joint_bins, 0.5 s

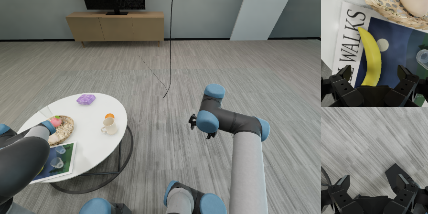R joints -204 -117 116 -88 -90 18, 323 -248 252, -1 -1 -100, -67 -74 1, 85. L joints -136 -76 109 -122 -90 15, 290 712 64, -1 -1 -100, 49 -87 1, 85. Camera -90 -20 881, 70 -2 -72, -3 -100 0

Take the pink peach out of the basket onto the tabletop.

128 128 128 128 128 128 255 128 128 127 128 128 128 254
